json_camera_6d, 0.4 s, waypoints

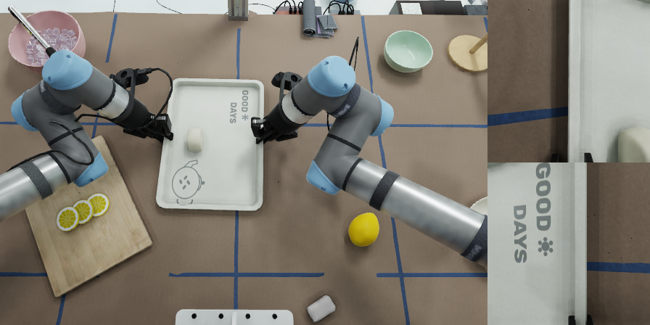R 47 -62 844, -40 32 86, 92 16 36, 12. L -212 -71 846, 41 33 85, 91 -11 -39, 27. Camera 794, 1 -34 -94
{"right": {"position": [0.047, -0.062, 0.844], "rotation": [0.023, -0.932, 0.363, 0.917, 0.165, 0.364], "gripper": 0.012}, "left": {"position": [-0.212, -0.071, 0.846], "rotation": [0.033, -0.937, 0.348, 0.913, -0.113, -0.391], "gripper": 0.027}}

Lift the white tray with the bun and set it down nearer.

{"right": {"position": [0.047, -0.063, 0.843], "rotation": [0.024, -0.932, 0.363, 0.917, 0.165, 0.363], "gripper": 0.000}, "left": {"position": [-0.210, -0.070, 0.846], "rotation": [0.022, -0.937, 0.348, 0.916, -0.120, -0.383], "gripper": 0.023}}
